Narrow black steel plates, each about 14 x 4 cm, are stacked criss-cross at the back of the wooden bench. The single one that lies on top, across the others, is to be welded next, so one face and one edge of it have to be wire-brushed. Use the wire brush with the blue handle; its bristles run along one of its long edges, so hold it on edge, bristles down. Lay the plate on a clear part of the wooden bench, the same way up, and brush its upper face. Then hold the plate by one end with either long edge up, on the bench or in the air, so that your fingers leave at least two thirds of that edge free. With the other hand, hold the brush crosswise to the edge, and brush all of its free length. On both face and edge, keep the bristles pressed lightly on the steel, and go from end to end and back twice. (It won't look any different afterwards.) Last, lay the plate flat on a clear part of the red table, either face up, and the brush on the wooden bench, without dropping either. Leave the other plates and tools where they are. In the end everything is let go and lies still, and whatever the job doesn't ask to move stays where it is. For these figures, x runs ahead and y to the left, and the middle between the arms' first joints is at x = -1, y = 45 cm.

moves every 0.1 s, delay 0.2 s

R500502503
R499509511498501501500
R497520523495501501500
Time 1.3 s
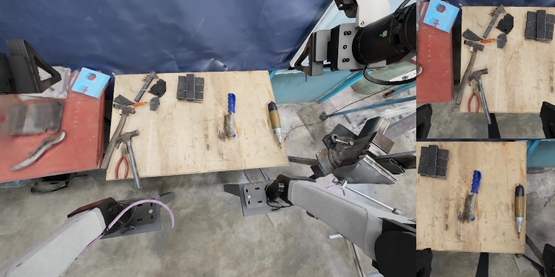C574 R560568309494589546598497518090 L425564291494586551599499512090

R495534536491502502500
R491548547489503502500
R487559552488505502500
R484570554488506502500
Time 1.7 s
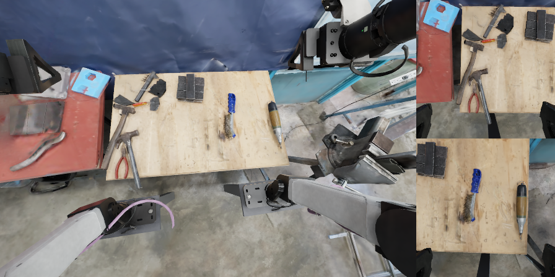C574 R559575316494591540598499517090 L425564291494586551599499512090

R481582552487507501500
R479593546486508500500
R476601539486508499500
R476605528486508498500
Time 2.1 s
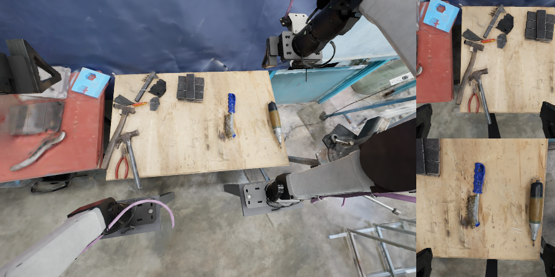C574 R554599332493597524599504514090 L425564291494586551599499512090

R477606518487508497500
R478603507487508496500
R481597497488507496500
R484587490490507495500
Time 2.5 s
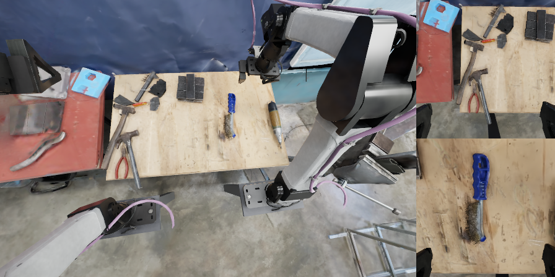C574 R546633341496600507600504508090 L425564291494586551599499512090

R488573487492506495500
R491557486493505496500
R495538489495504497500
R499521492497503498500
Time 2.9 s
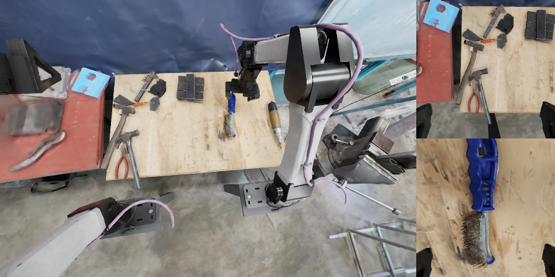C574 R540660338500600496600501503090 L425564291494586551599499512090

R501509494498502498500
R501506492497501498500
R502506490496501498500
R502506488495501498500
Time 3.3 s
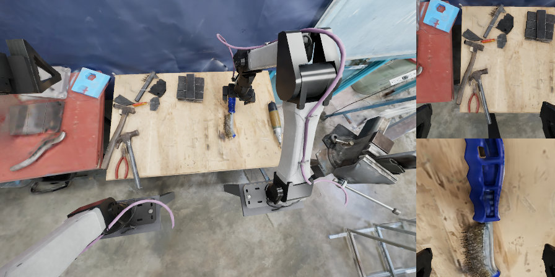C574 R539666338500600496600500501090 L425564291494586551599499512090

R502506488495500498500
R501506488495500498500
R501505488495500498500
R501504490496500499500
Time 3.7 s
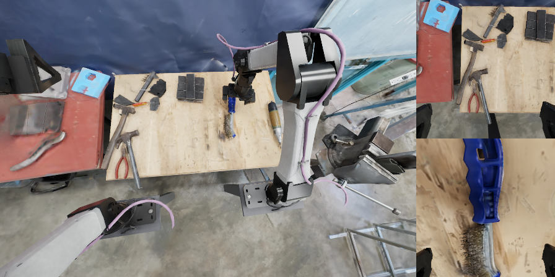C574 R539667338500600496600500500090 L425564291494586551599499512090

R501502494
R501500498
hold
hold
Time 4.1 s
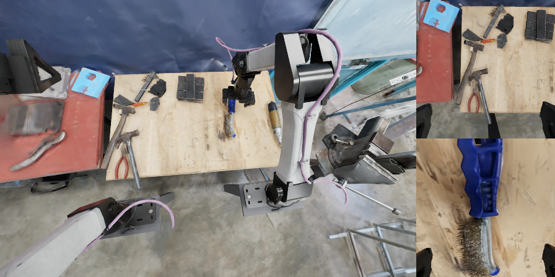C574 R539668335502600493600498500090 L425564291494586551599499512090

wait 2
R500504502500500500488
R500508502500500500488
R499518503501499500481
R498523506502499500487
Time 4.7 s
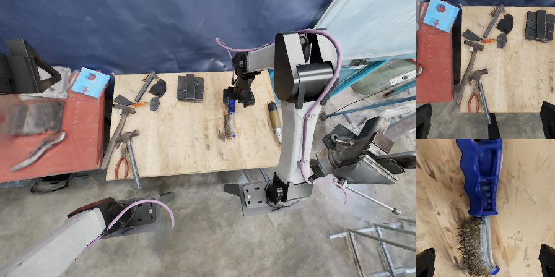C574 R539668335502600492600498500081 L425564291494586551599499512090

R497517510503499501493
R496516512504499501500
R495513515506498501500
R495514516506498501500
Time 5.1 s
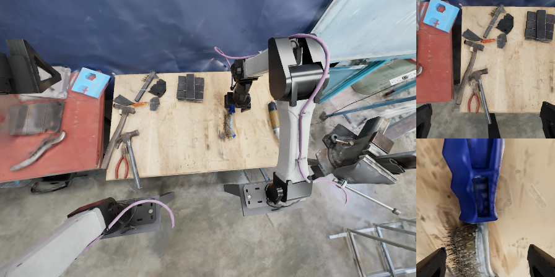C574 R540676332503599487600497500066 L425564291494586551599499512090

R495511514505498501500
R495509513505499501500
R495506512505499501500
R495506512505499501500
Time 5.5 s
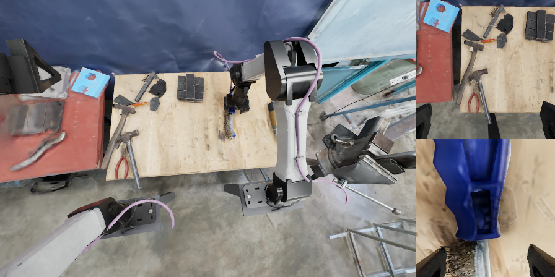C574 R540680332503599488600497500066 L425564291494586551599499512090

R496507511505498501500
R496506510504498501500
R496506510504498501500
R496506509504499501500
